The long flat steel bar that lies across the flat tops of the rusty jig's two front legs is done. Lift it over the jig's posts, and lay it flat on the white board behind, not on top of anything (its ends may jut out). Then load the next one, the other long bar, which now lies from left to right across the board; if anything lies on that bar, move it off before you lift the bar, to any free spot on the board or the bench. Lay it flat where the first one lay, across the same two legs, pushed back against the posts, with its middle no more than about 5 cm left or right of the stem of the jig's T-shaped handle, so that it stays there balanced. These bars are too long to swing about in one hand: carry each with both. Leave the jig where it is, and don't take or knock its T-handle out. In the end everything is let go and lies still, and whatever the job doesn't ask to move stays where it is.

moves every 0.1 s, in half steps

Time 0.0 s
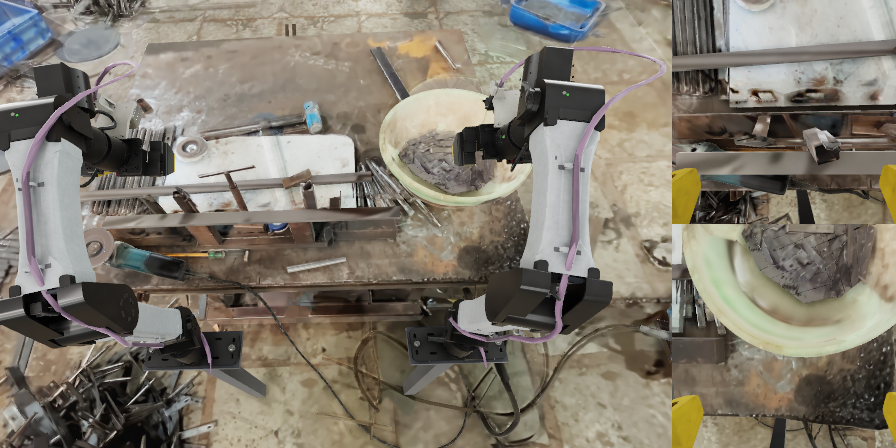C559 R569637370496588546600502505095 L402637365496587549600502505094

R482500496498490500476 L490500497498488500476
R466500495496480500476 L480500496498478500476
R431502488494458499487 L461504492494454497486
R403504481492442499500 L447506487492436497500
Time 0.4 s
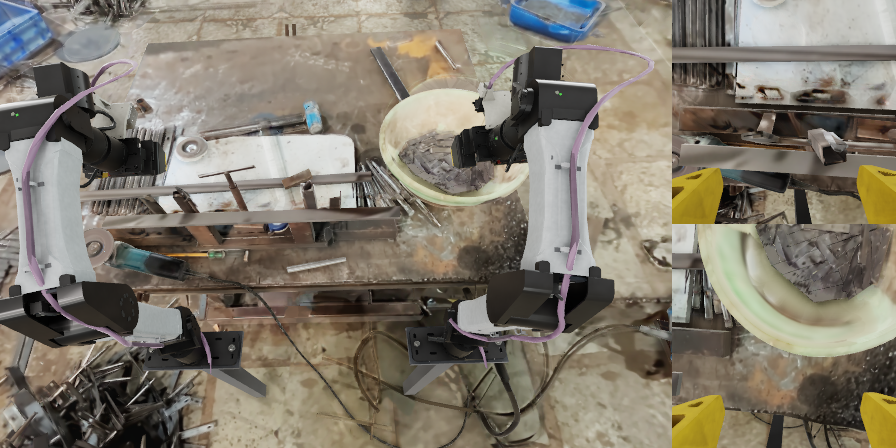C559 R564637370492589544599501515072 L399638365491588547599502516070

R380508475490426497500 L429512483490416495500
R370510472488418497500 L422514479490406495500
R368516472488414497500 L418522474491400493500
R370522472488414497500 L418528472491396493500
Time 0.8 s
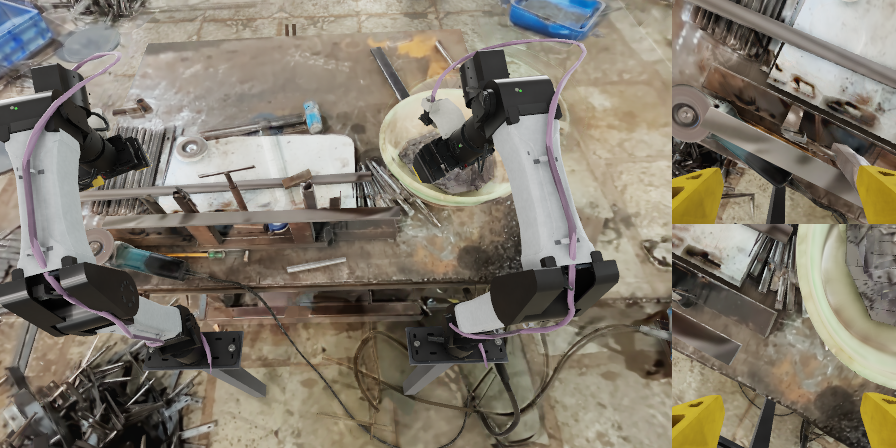C559 R543640367479592532584501554072 L388642364476590535584501555070

R374532470490412495500 L420540470493396491500
R376538468492412495500 L423550469493396491500
R382554471494408495500 L429568469495396491500
R388570474494406495500 L432584474495396493500
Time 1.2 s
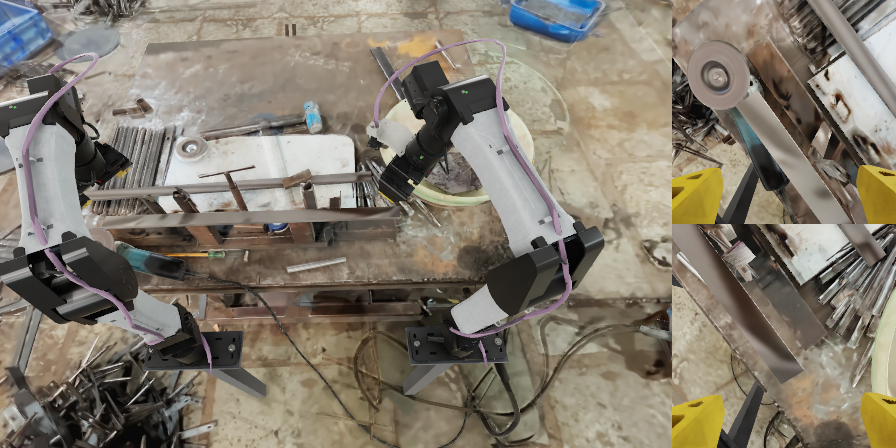C559 R523647364472595516551501586072 L377650360467593517548501588070

R407590481494410495500 L444600481496404496500
R423598487498414500500 L451606487500412500500
R448596493500432504500 L465598491502432502500
R464590497501446506500 L472586495504448504500
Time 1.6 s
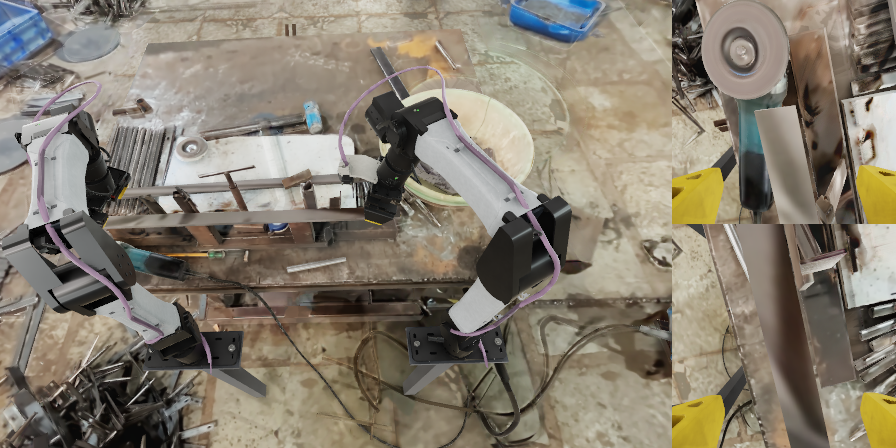C559 R514664361472596501516504599072 L371667358467594501511503599070

R472570499503462508500 L478562498503464506500
R476554500503472508500 L482546498503474506500
R478534498501480508500 L486530497501482506500
R482524496499486508500 L488522495500488504500
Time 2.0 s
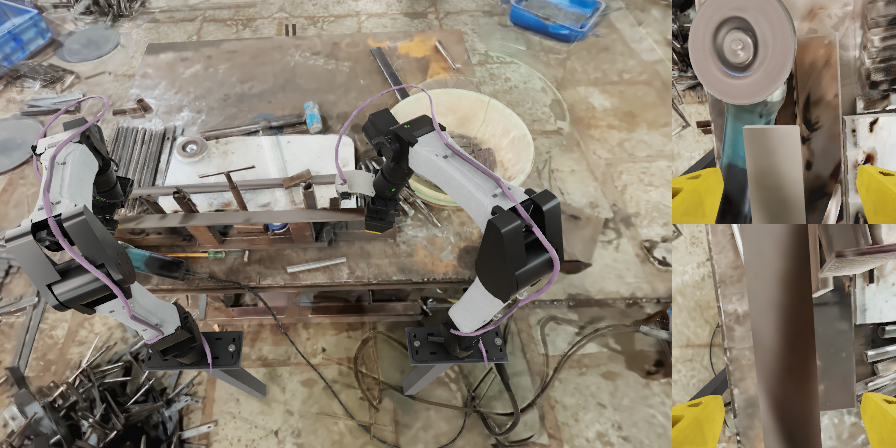C559 R512672362471596500504501600072 L369674359466594501501499600070

R485514493497490508500 L491514491496490504500
R487510491495492506500 L493510489494492501500
R489506489493494505500 L493508485494494501500
R489504487494494503500 L496508484492494501500
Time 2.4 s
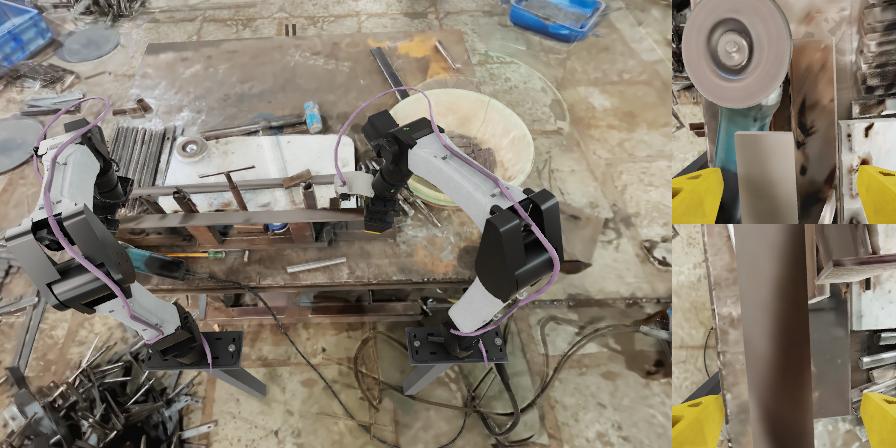C559 R511673363470595501503500600072 L369675360465594502499498600070

R491504485494494503500 L496506484492494501500
R491504485492494503500 L497506484492496501500
R493504487494496503500 L497506484492496499500
R495504487494498501500 L499506488494498499500
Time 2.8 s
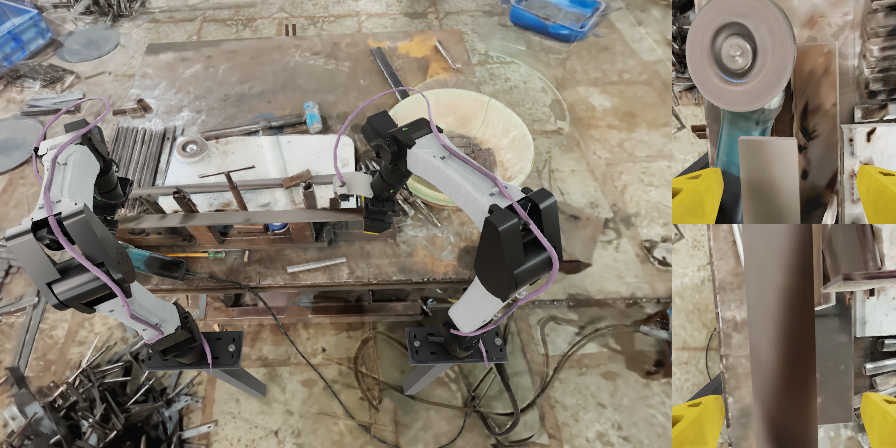C559 R510673362469595499501501600072 L368675360464593501498498600070

R499502490 L501504490494498499500
R501502494 L503502492
R502502496 L502502496
hold
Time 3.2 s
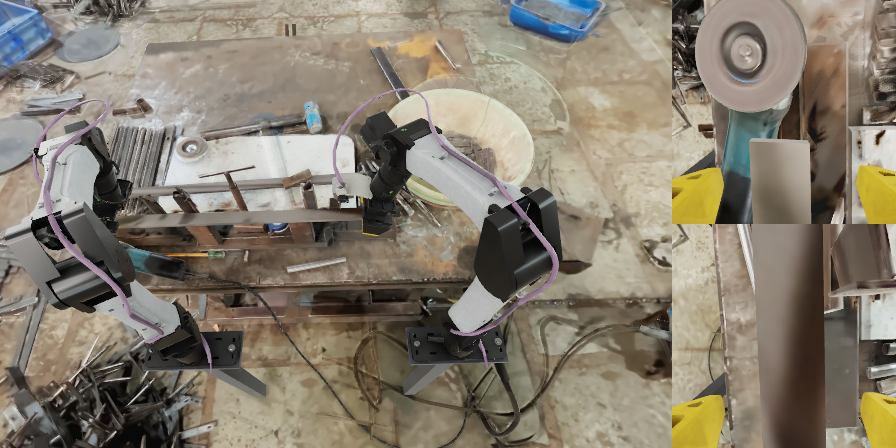C559 R510674361468595498500502600072 L368676358464593498497501600070

hold
hold
hold
hold
R502498502500500500460 L500498500500500500460
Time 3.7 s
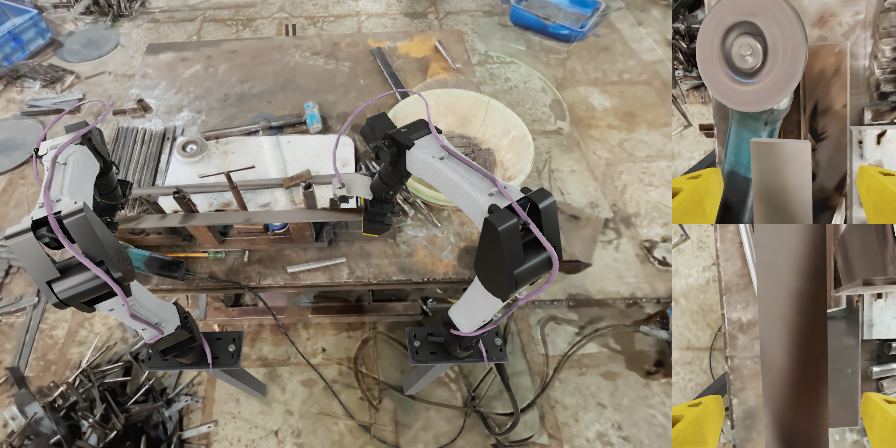C559 R510674361468595498500503600062 L368676358464593498497501600061

R500498502500500500460 L500498500500500500460
R500498502500500500460 L500498500500500500460
R500498502500500500468 L500498502502500500469
R500498502500500500472 L500498504502500500472
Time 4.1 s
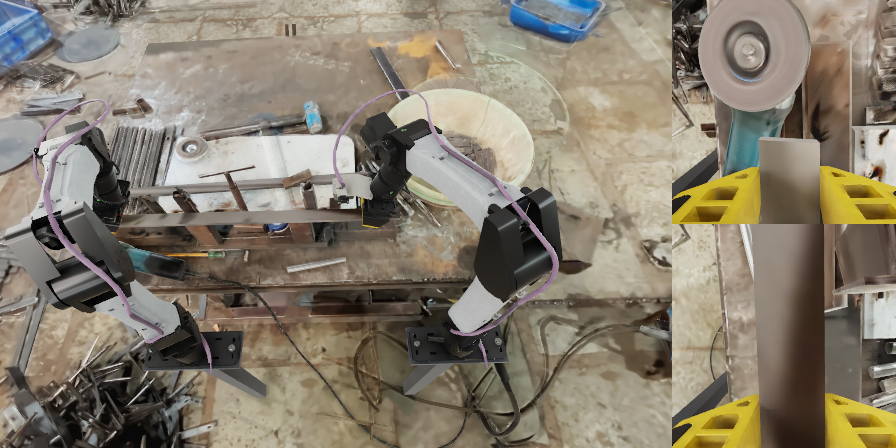C559 R510674361468595497500503600029 L368676358464593497497502600028

R500498502502500500472 L500498504502500500472
R500498502500500500472 L500498504502500500472
R501480494 L500480496
R501460486 L499460488
R500418476502500500490 L500418476504500500490
R499380468506500501490 L499374470508500501490
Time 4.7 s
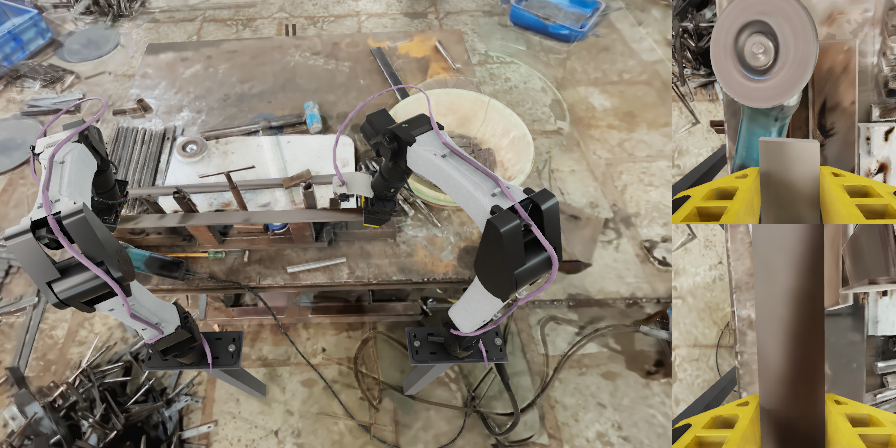C559 R510669359469595496500505600029 L368672356465594495497504600028

R495346469518500502490 L495336471520500502490
R497330470524500502490 L497320470528500503490
R496340484540500502490 L498332482542500502490
R496356498552500501490 L498350496554500501490
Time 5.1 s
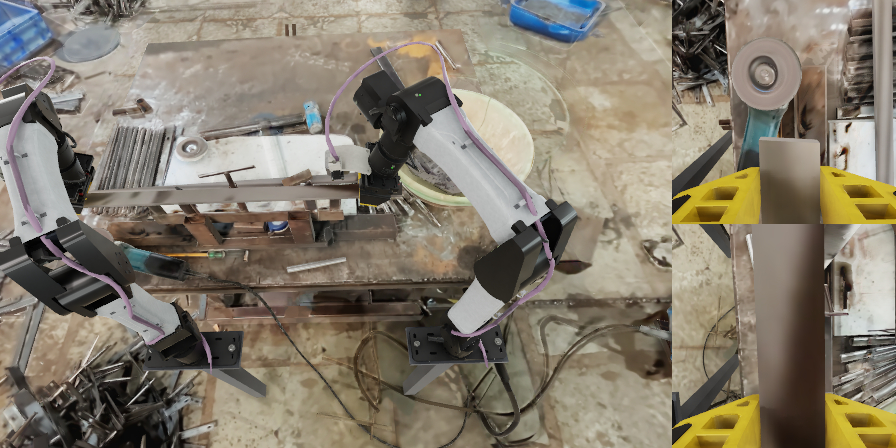C559 R507646358468594508499492600029 L365648354464593507496491599028

R491390531550500501490 L493384531550500501490
R488408561544500500490 L490402563546502500490
R485436593534500501490 L487432593534500501490
R477466614524498500490 L480464609524500500490
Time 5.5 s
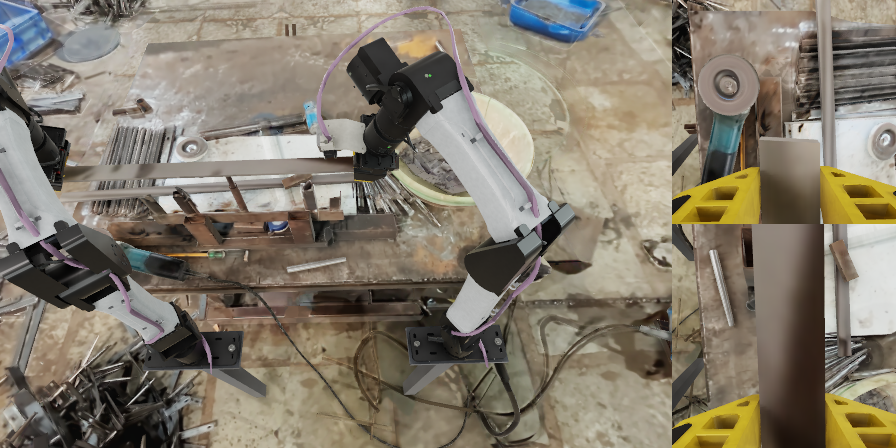C559 R504633366468592523499475597029 L362636362464590522496475597028

R475504620512496501490 L477500612514498499490
R475526620506496501490 L478520610508498501490
R474558606496496502490 L477548592498496502490
R473582594488496501490 L476568582492496503490
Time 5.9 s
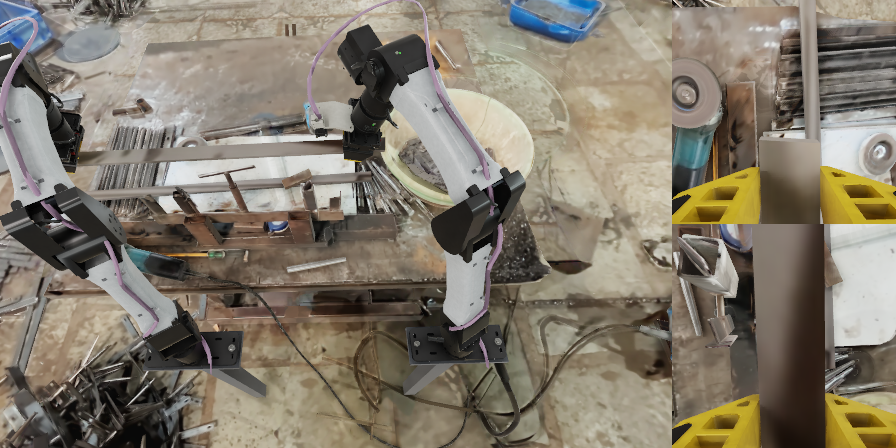C559 R500643382468593517498482598029 L358646377465592516495481598028

R475606578482496502490 L478590566486496503490
R473620570480496502490 L479606558482498504490
R477634558478496502490 L479618548482498504490
R477642550478498502490 L480628542482498504490
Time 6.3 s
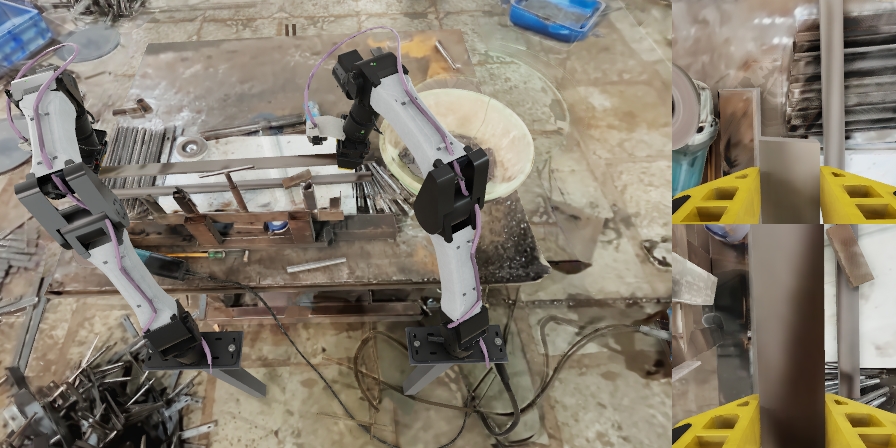C559 R497661391469595502497497600029 L355664383466594501494496600028

R480648540486498501490 L483632535490498503490
R485650531 L487632533500500504490
R490638525 L491622527508500505490
R491626527510500503490 L493610531514500505490
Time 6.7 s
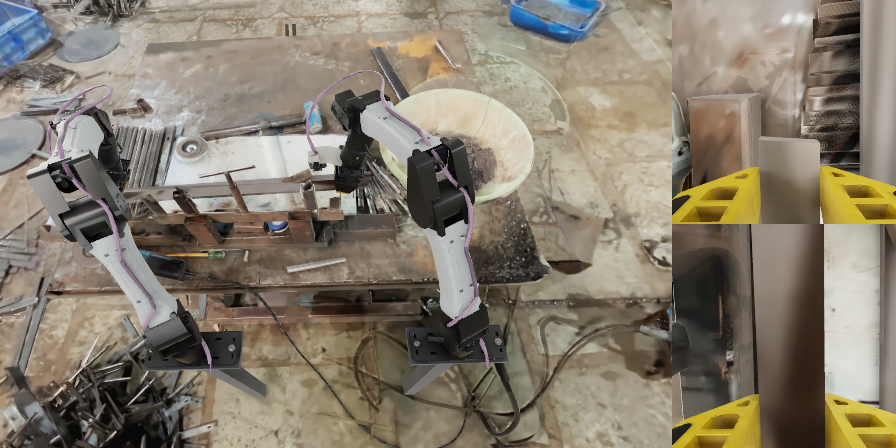C559 R495688392469595490497509600029 L353690384466593489493509599028

R493602531516500503490 L493588535518500506490
R493588533516500503490 L492574537520500506490
R493566530516500503490 L493552535518500506490
R495548528514500501490 L495538534518500506490
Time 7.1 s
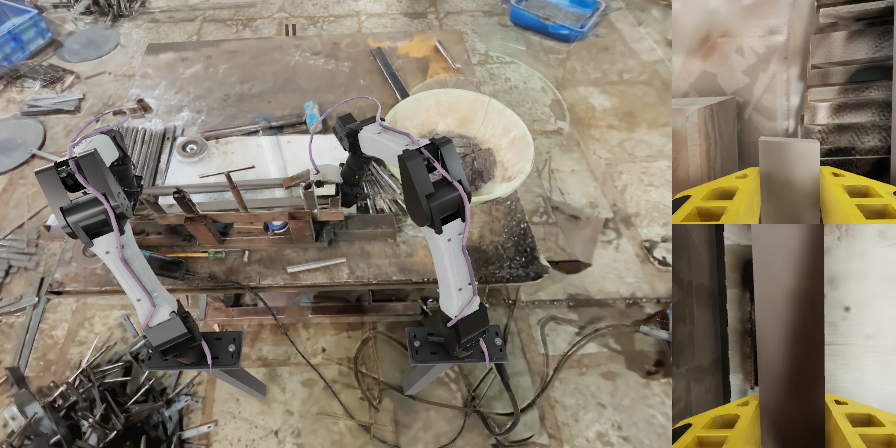C559 R495704393468594491497508600029 L353706384466593490493508599028

R496530524512500501490 L495520532516500505490
R498518520510500501490 L495510528514500503490
R499508516508500501490 L496500524512502503490
R499506512508500501490 L498498522510502503490
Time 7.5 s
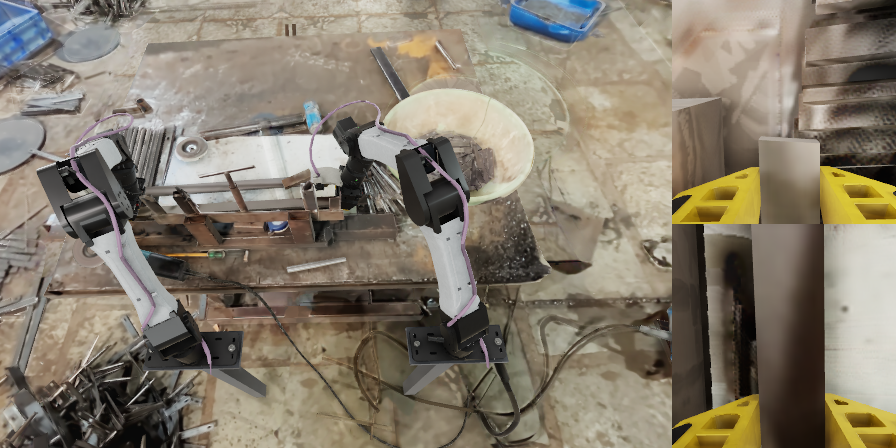C559 R495708394468595493496507600029 L353710385466594491493506600028

R499506512508500501490 L498498522510502503490
R499506512506500501490 L496496522510502503490
R501506512506500501490 L496496522510502503490
R499506512506500501490 L496496522510502503490
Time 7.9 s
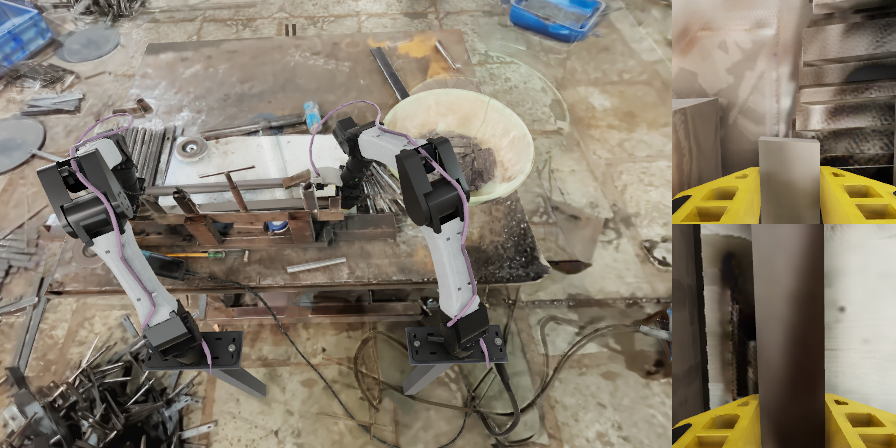C559 R495708395468595494496505600029 L353710386466594493493505600028

R499506510 L498496520510502503490
R499506506 L499496514506500503490
R500506502 L499496510
R500504500 L499494508
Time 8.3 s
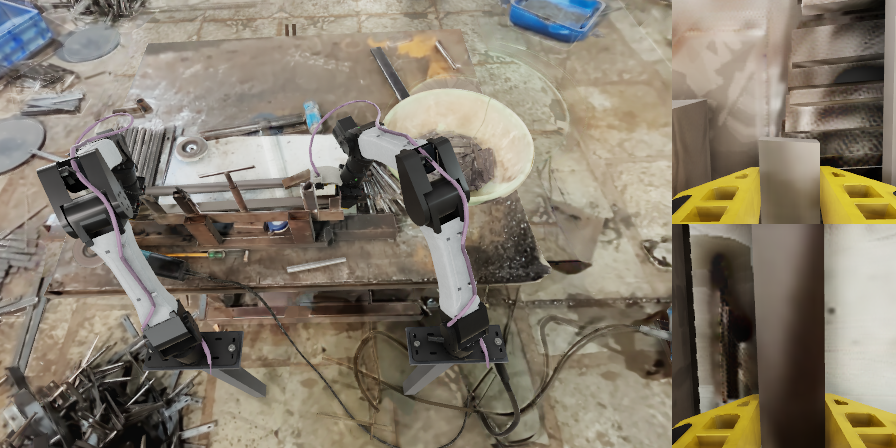C559 R494708396468595496496503600029 L353710387465594495493503600028

R500506500 L499496508
R500506500 L499496508
R500506500 L499496506
R500506498 L499496506
R500504498 L500496504
R500504496 L500496504
R500504496 L500496502
R500504496 L500496502
R500504496 L500496502
R500504496 L500496502
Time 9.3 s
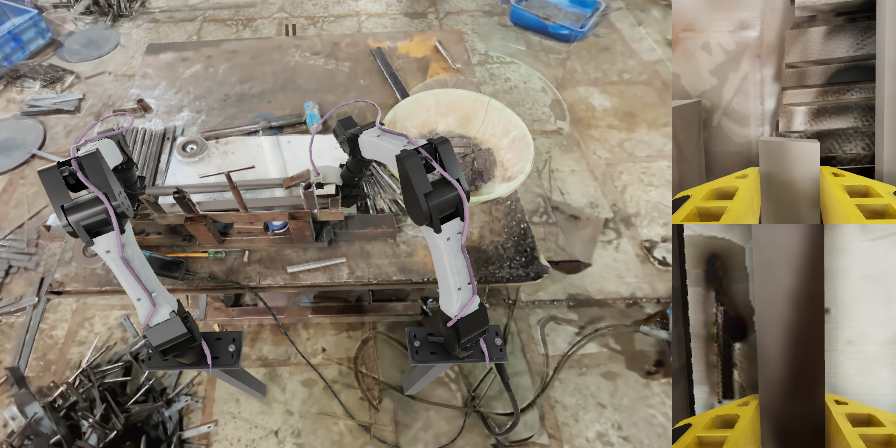C559 R494708396468595496497503600029 L353710388465593495493502600028

R500504496
R501504494
R503504494
R503504492 L499500494
R503504492 L498500496
R503504492496500500532 L498500496500500500516
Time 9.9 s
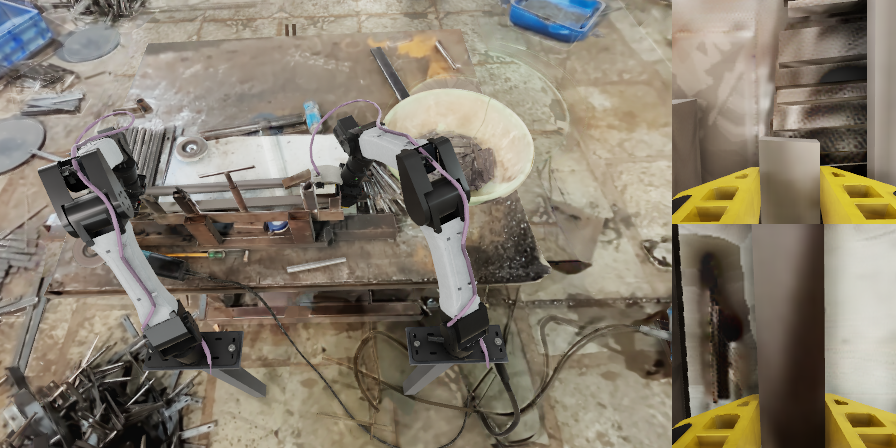C559 R495708397467594497497502600031 L353709389464593496493501600028

R503504492496500500532 L499500494498500500516
R503504492496500500527 L499500494500500500515
R502504496 L499504488
R502504496 L499506484
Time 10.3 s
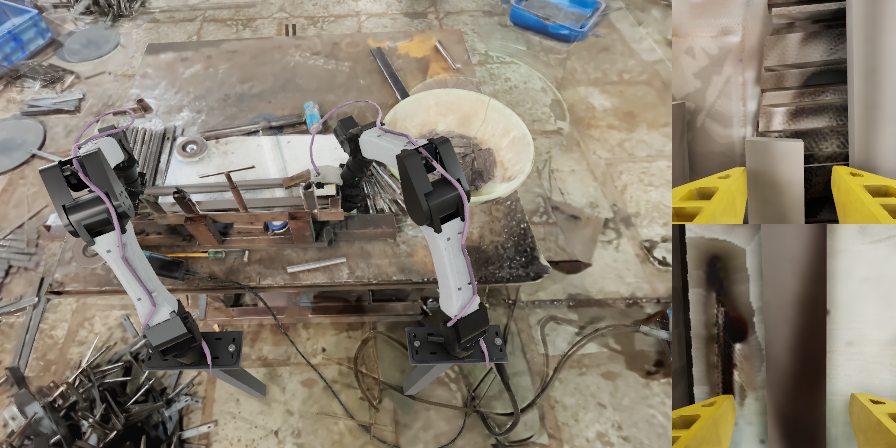C559 R494708396467594496496503600059 L352709390463593498493499600043

R502504498 L501506484494500497500
R502504498 L503506484494500497500
R500484500 L503492486
R498462502 L503478488
R479426512501500508500 L492456497
R459392526504500516500 L479434512500500502500
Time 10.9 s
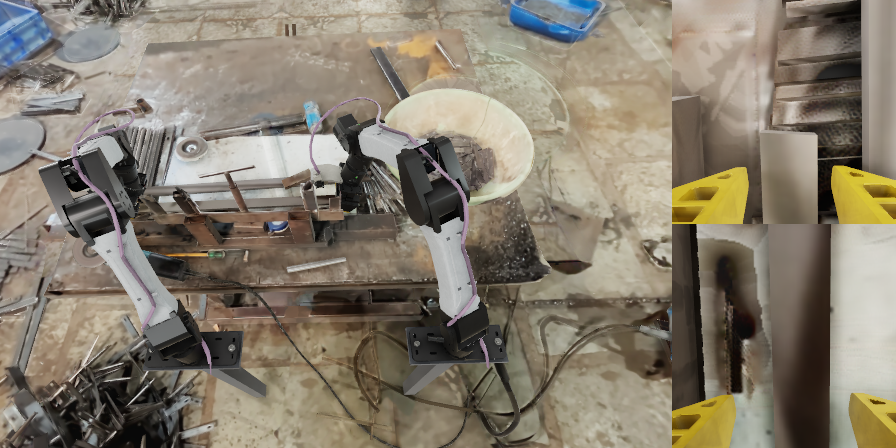C559 R494705396467594495496504600059 L353707389464593496493502600043

R429380546509498529500 L459426532501500506500
R409386548506496539500 L446440537499498508500
R400432543502494542500 L443480533493498507500
R396472537498492542500 L445524525486498505500
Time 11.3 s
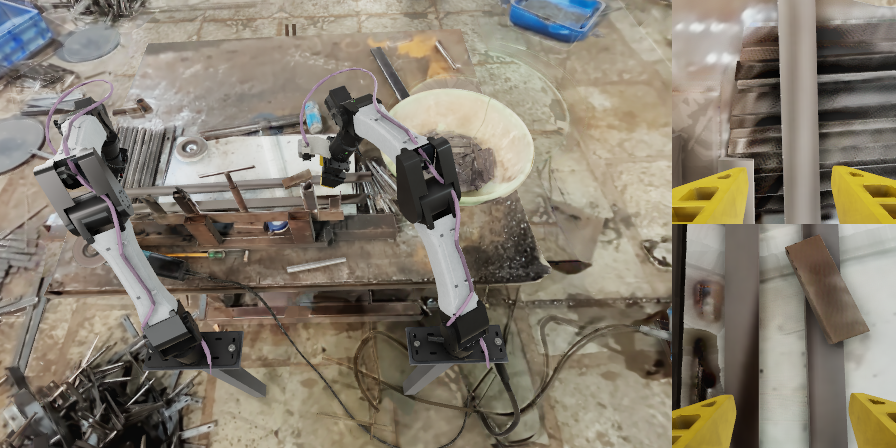C559 R483692406452588499494497600059 L344693399457590502491493599043

R403502531498492540500 L457556514482500502500
R406510535502494540500 L460560514484500503500
R418498535507496537500 L469548511488500503500
R426480537511496535500 L471536513492500503500
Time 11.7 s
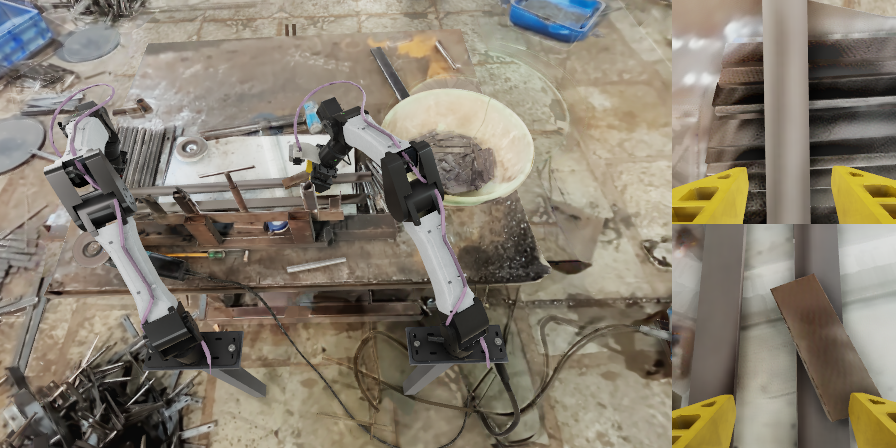C559 R473702409442581494492502600059 L338700402456590497490498599043

R441464533511498529500 L477528506494502501500
R451460528512498525500 L484526503494502501500
R462462517508498519500 L488524497494502499500
R469462513509498515500 L490524499494502499500
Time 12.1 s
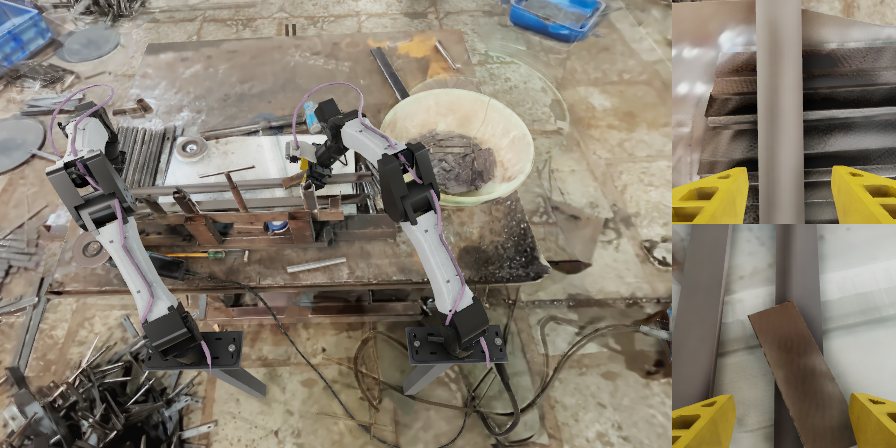C559 R469702412437578495492499600059 L337700403455589497490498599043

R473460512509498513500 L492524499494502499500
R475458512509498513500 L492522499
R477460510507498513500 L492522499
R477460510507498511500 L492522499
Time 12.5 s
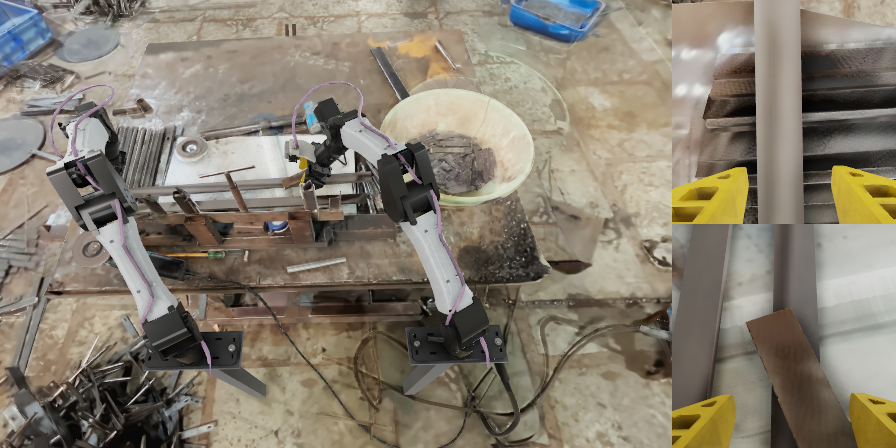C559 R468701412435576496491498600059 L336701403455589496490499599043

R479464508507500511500 L494520497
R486478505503500506500 L496512498
R494490499
R502494500 L500496502
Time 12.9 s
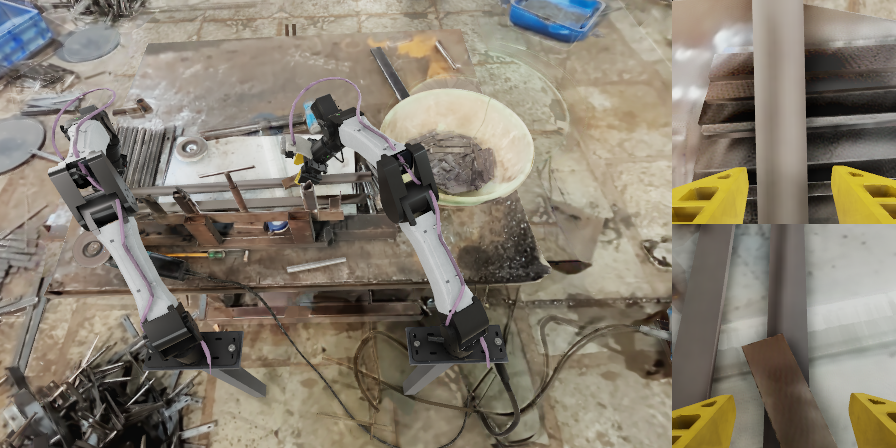C559 R465698413433574497491496600059 L336704403455589495491501600043

R504494502
R504494502
R504494502
R504496500
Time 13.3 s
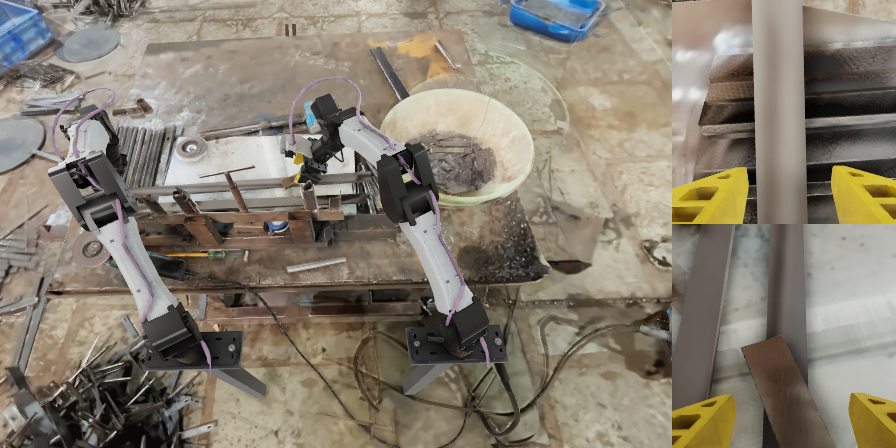C559 R465698413432574497491496600059 L336704403455589495491501600043

R504498500
R504498500
hold
hold
hold
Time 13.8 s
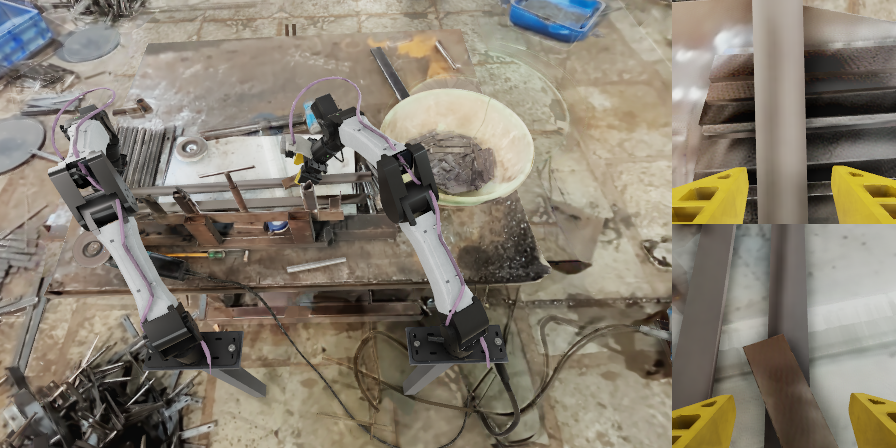C559 R465698413433574497491496600059 L336704403455589495491501600043

hold
R500510502502498500511
R498524504502496500511
R498536504502494500506
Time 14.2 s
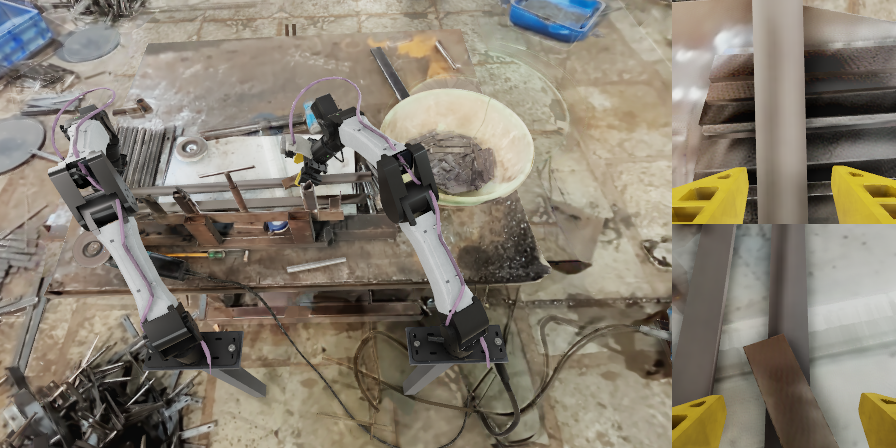C559 R465698413433574497491496600070 L336704403455589495491501600043

R496550504502494500500
R496554502
R496556500
R500548498
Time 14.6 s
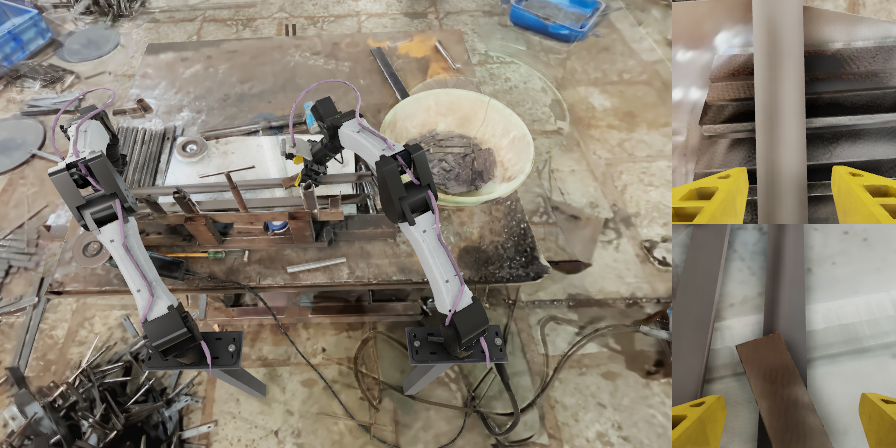C559 R465700413432574497490495599070 L336704403455589495491501600043

R500542498
R500540496
R501540494
R501540494
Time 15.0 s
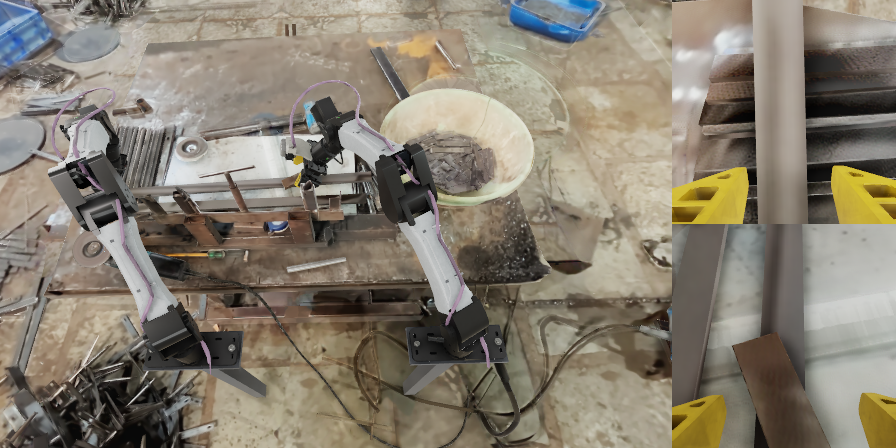C559 R465701414432573498490494599070 L336704403455589495491501600043

R501540494
R503536494
R502524496
R500508498
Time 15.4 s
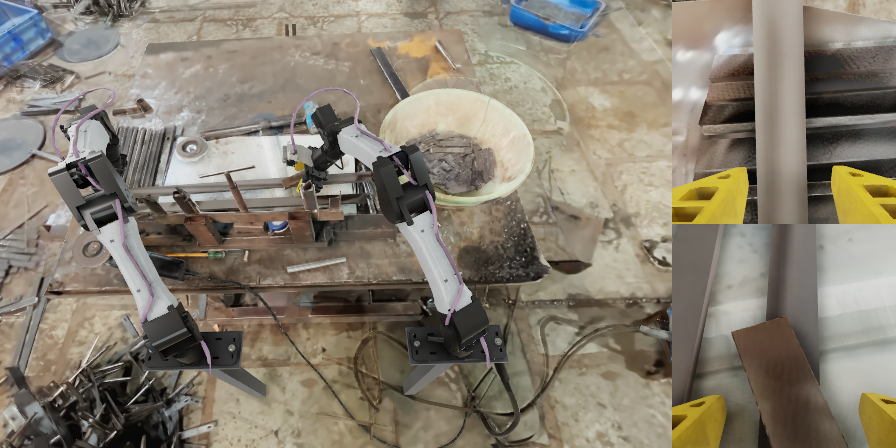C559 R465706413433574495489496599070 L336704403455589495491501600043

R498494500
R498492502
R500494500
R500494500
R500494500
R500494500
R500494500
R500494500
R500494500
R500494500
R500494502
R500492502
R500494502
R500494502
R500494502
R500494502
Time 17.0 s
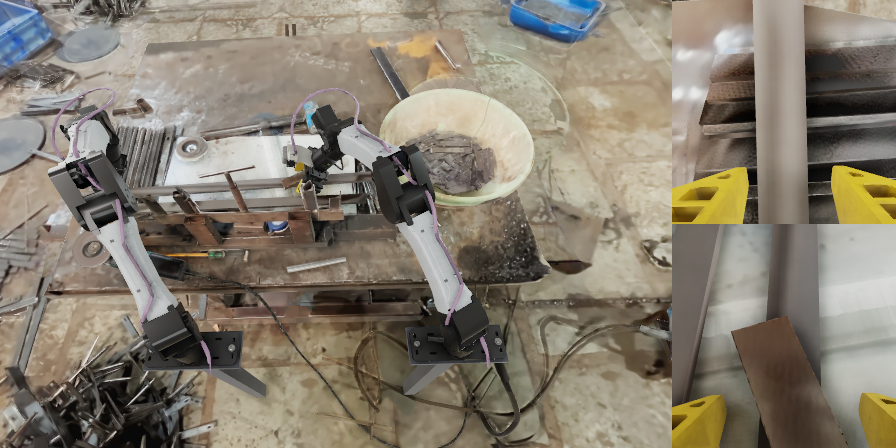C559 R465707413433574495488496599070 L336704402455589495491501600043

R500490500500500500485
R498486500500500500485
R498486502500500500491
R500486502
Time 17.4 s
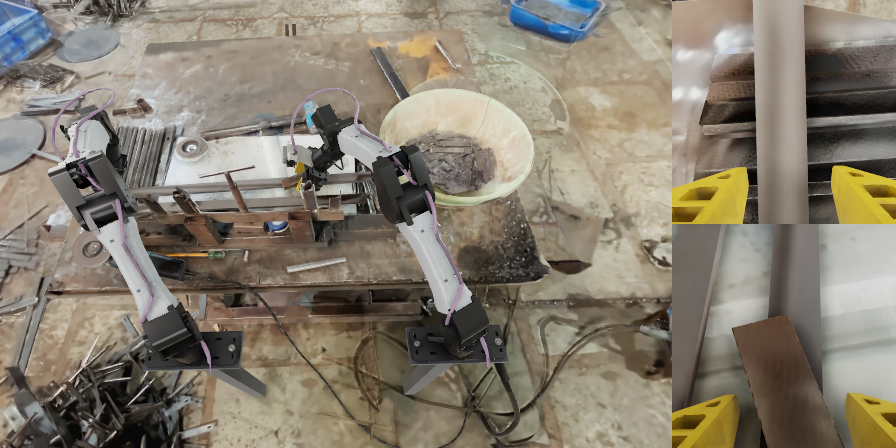C559 R465706413433574495488496599055 L336704402455589495491501600043

R500488504
R500492502
R498492502
R498492502
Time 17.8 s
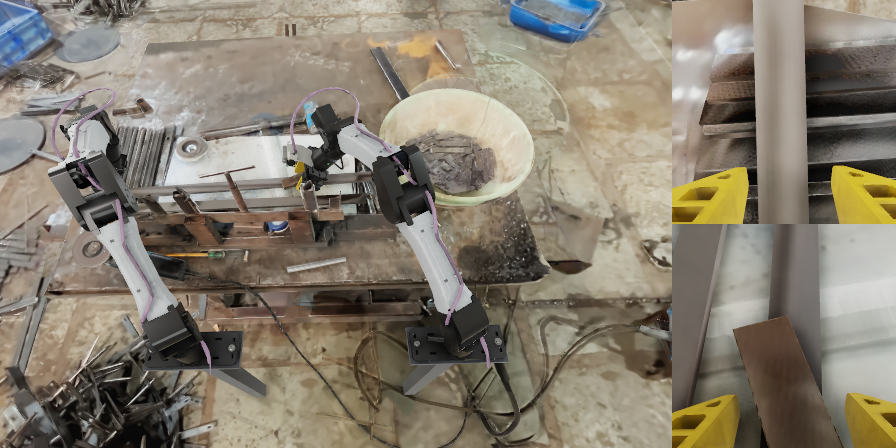C559 R465706413433574495488496599055 L336704402455589495491501600043

R498492504
R500492504
R500496502
hold
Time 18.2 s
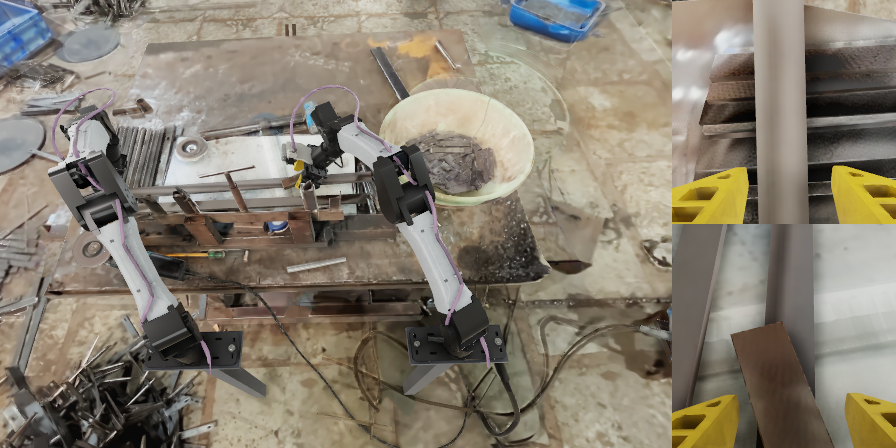C559 R465705413433574495488496599055 L336704402455589495491501600043

hold
hold
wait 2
R500504498500500500460
R500506498500500500460
